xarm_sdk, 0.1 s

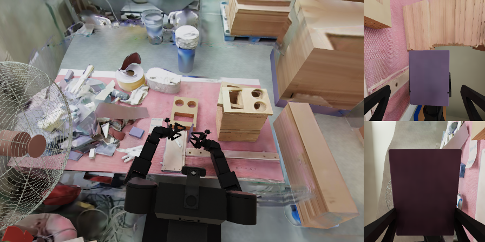R 480 11 151, 29 94 18, 2 18 -98, 71. L 504 75 161, 30 -92 -24, -4 -26 96, 98. Camera -183 37 1282, 57 3 -82, 10 -99 3
right.set_servo_cartesian([479.9, 11.5, 151.0, -79.9, 1.8, -17.0])
right.set_gripper_position(606)
left.set_servo_cartesian([504.1, 75.2, 161.3, 103.9, -6.4, 16.1])
left.set_gripper_position(837)

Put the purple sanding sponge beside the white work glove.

right.set_gripper_position(520)
left.set_servo_cartesian([508.3, 70.5, 160.4, 101.6, -5.0, 16.8])
left.set_gripper_position(850)
